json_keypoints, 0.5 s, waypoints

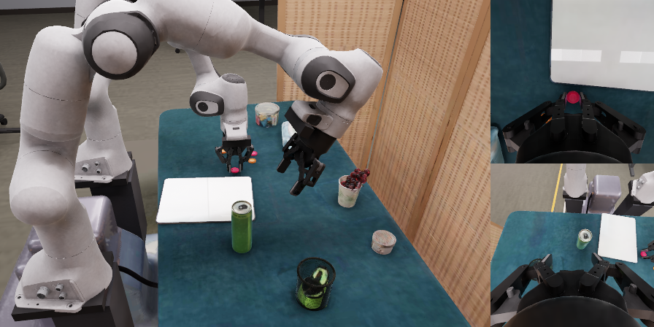R 518 -216 256, -50 -6 -86, -14 99 1, 85. L 431 178 30, 0 0 -100, -100 -1 0, 27. Camera 320 -956 831, 11 82 -57, 99 -13 0
{"right": {"points": [578.2, -207.9, 359.4, 525.3, -267.5, 255.5, 511.1, -163.5, 256.1]}, "left": {"points": [431.3, 178.0, 149.7, 408.0, 177.6, 29.7, 454.6, 177.9, 29.7]}}

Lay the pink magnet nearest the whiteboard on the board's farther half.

{"right": {"points": [578.2, -207.5, 359.5, 525.4, -267.2, 255.5, 511.1, -163.1, 256.1]}, "left": {"points": [393.0, 76.5, 178.6, 382.8, 75.8, 58.6, 403.1, 76.0, 58.6]}}
